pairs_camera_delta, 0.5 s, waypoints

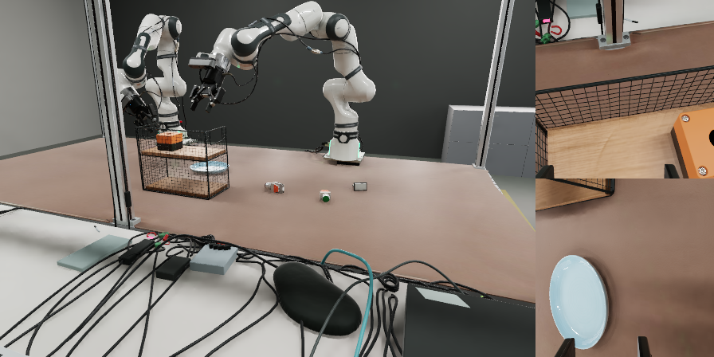R -549 -243 1741, 61 79 -7, -69 56 45, 45. L -258 -260 1378, -34 91 -23, -84 -19 51, 74. Camera 468, 0 -96 -29

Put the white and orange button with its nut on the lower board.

R: position x=-4 y=-9 z=+15 rotation rx=+2.4 ry=-0.4 rz=+0.3 grip=-1 | L: position x=+173 y=+20 z=-37 rotation rx=-5.5 ry=-8.5 rz=-0.9 grip=+1
